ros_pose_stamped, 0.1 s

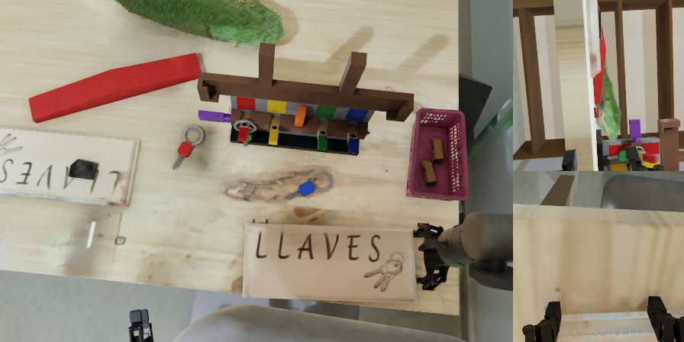R 255 -216 14, -1 5 -100, -99 -15 0, 72. L 74 245 8, 94 35 0, 0 1 100, 41. Camera 130 53 841, 27 5 -96, 17 -99 0
right_pose: {position: {x: 0.2545, y: -0.2164, z: 0.0137}, orientation: {x: -0.758, y: 0.651, z: 0.019, w: 0.015}}
right_gripper: {position: 0.0716}
left_pose: {position: {x: 0.0740, y: 0.2450, z: 0.0083}, orientation: {x: 0.402, y: 0.582, z: 0.579, w: 0.405}}
left_gripper: {position: 0.0410}

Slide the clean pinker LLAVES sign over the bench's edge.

right_pose: {position: {x: 0.2518, y: -0.1894, z: 0.0135}, orientation: {x: -0.767, y: 0.641, z: 0.020, w: 0.019}}
right_gripper: {position: 0.0720}
left_pose: {position: {x: 0.0739, y: 0.2448, z: 0.0082}, orientation: {x: 0.402, y: 0.582, z: 0.579, w: 0.406}}
left_gripper: {position: 0.0414}
